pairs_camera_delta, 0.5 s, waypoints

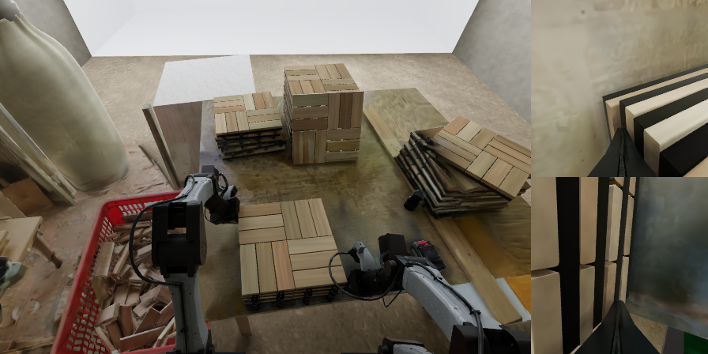R 234 317 754, -49 44 75, 87 18 46, 0. L -97 151 911, 47 53 71, 88 -32 -35, 0. Camera 825, -1 -66 -75

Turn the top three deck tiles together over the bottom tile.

R: position x=+16 y=-17 z=+7 rotation rx=+3.6 ry=+3.7 rz=-1.9 | L: position x=-19 y=+7 z=-8 rotation rx=-2.1 ry=-3.5 rz=+0.6
